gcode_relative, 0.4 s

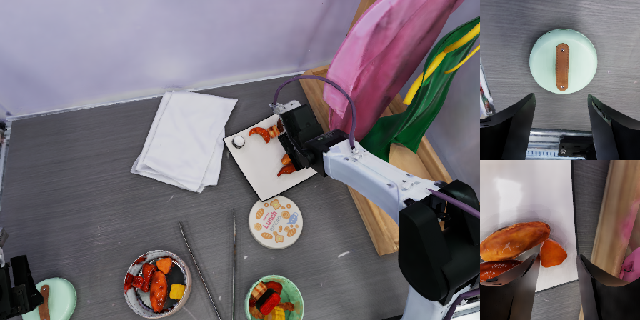R 463 -263 41, 52 -26 -81, 15 -91 39, 43. L 250 418 102, 29 1 -96, 5 -100 1, 57. Camera 147 2 769, 42 -10 -90, -22 -98 0

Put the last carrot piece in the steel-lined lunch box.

T1 G91 G1 X1.3 Y1.0 Z1.5 A-0.1 B-0.5 C-0.1 S42.1
T2 G91 G1 X0.0 Y0.0 Z0.0 A0.0 B0.0 C0.0 S57.6
